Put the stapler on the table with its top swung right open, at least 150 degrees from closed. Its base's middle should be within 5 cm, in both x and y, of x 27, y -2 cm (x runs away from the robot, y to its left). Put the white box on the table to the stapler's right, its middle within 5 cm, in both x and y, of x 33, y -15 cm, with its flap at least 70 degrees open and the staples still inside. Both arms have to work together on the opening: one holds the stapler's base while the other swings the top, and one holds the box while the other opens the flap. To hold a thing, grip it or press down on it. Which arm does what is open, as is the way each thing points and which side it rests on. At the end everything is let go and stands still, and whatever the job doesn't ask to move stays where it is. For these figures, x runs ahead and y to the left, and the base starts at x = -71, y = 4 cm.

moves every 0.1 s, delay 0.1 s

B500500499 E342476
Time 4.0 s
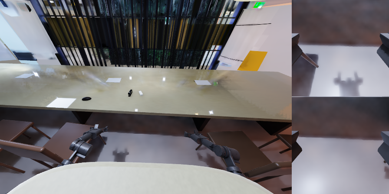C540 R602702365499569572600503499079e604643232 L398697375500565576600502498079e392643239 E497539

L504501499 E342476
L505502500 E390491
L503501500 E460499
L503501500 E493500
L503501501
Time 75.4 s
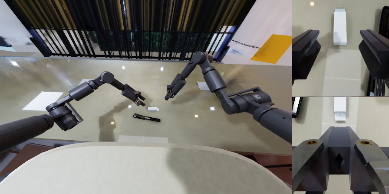C548 R537639369469595500497499600000e592582310 L494649368567574503503501400045e391593312 E500549

done
